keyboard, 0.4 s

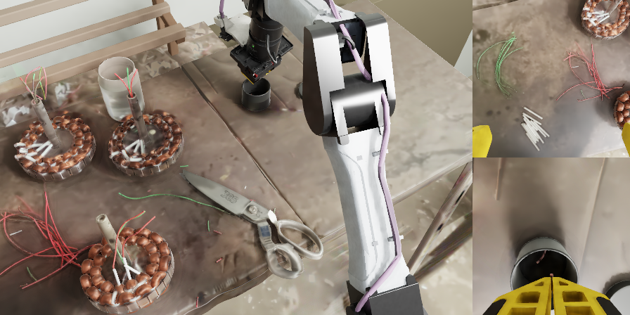R 43 633 709, -8 96 27, 74 -13 66, 1. L -405 395 285, -14 88 45, 95 -1 31, 94. Camera 702, 0 78 62, 100 -1 0

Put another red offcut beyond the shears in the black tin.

R> f11 s3 k2 x1
